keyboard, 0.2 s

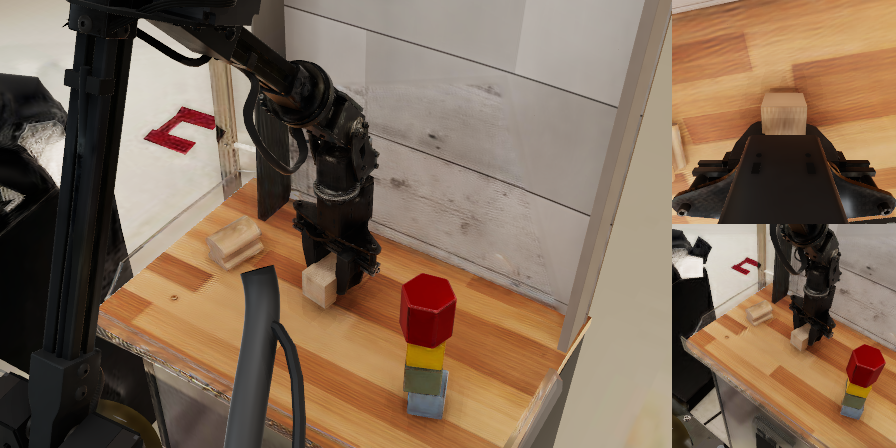R -1 551 578, -1 100 -1, 74 0 -68, 29. Camera 585, 0 65 76, 100 0 0

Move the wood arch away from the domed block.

> d1 f4 x9
